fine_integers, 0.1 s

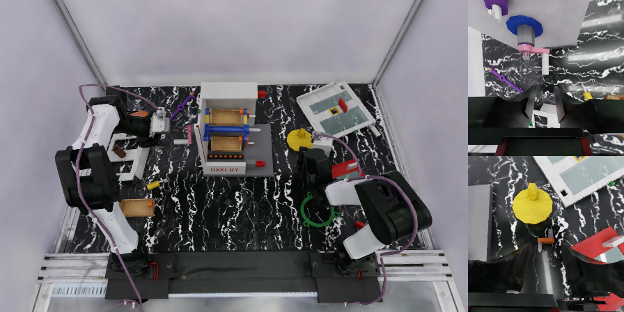R 343 -246 42, 86 -14 -48, -14 -99 2, 63. L 383 258 146, 18 -72 -67, -96 2 -27, 39. Camera -183 11 959, 52 1 -86, 0 -100 -1
34274,-24646,4240,26238,-1735,15424,6335,38272,25775,14619,16955,-19429,10091,3862

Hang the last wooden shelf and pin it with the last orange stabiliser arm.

34162,-24740,4265,25921,-1808,15762,6424,38281,25761,14611,16965,-19433,10072,3846
